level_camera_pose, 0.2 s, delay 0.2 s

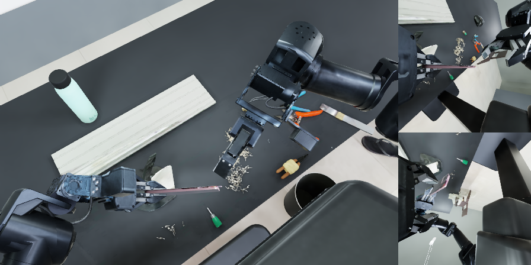R 47 547 160, -52 45 -72, -18 -89 -42, 79. L -99 645 133, 75 66 10, 6 8 -99, 8. Camera 821, 0 91 41, 100 0 0
R512637290448545428482411458079 L475661283575566510506508401008

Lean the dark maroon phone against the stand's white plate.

R512637290448545428482411458080 L467676280572568514538478410000
